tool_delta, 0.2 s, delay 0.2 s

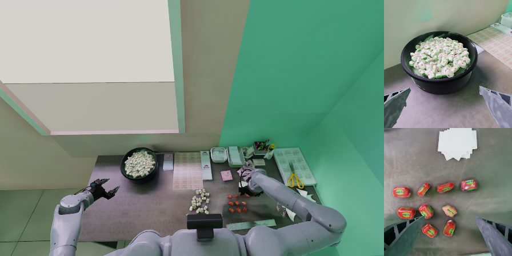R 352 1130 377, 0 100 0, 100 0 -6, 60. L -457 1018 405, 40 58 71, 87 2 -49, 83. Camera 1220, 0 77 63, 100 -1 0

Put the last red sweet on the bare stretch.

done
